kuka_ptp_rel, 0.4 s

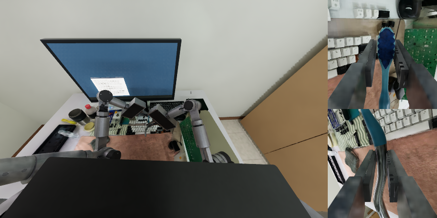R joints 134 -114 -98 -73 27 97 46, 459 98 142, 8 69 -72, -24 -69 -68, 10. L joints -114 -110 98 -106 -27 109 -34, 542 105 131, 16 -69 -70, 6 -70 71, 16. Torso joints 568. Base. Head 0 50. Camera 145 -3 666, 66 1 -75, 3 -100 1

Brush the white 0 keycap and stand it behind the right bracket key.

R: PTP_REL {A1 -1.05, A2 0.10, A3 -0.33, A4 -1.21, A5 0.35, A6 0.16, A7 -0.40}
R: GRIP(0.0)
L: PTP_REL {A1 0.18, A2 -0.09, A3 0.08, A4 0.06, A5 0.29, A6 -0.03, A7 0.13}
L: GRIP(0.0)
